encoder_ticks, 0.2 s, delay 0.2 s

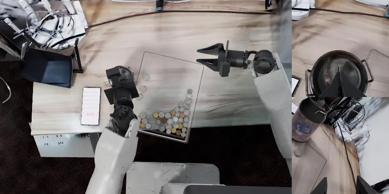R joints -13 -26 21 93 3 27 60, 561 -31 205, 14 97 -22, 75 4 66, 34. L joints -16 16 -8 -127 47 43 -49, 485 246 178, 78 16 -60, 28 -95 11, 1. Camera 211 143 1244, 19 1 -98, 3 -100 0
1897,1757,2291,3101,2084,2351,2733,34,1861,2231,1959,602,2583,2536,1496,1

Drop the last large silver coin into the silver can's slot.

1897,1757,2291,3101,2084,2351,2733,34,1860,2236,1955,614,2576,2523,1507,0
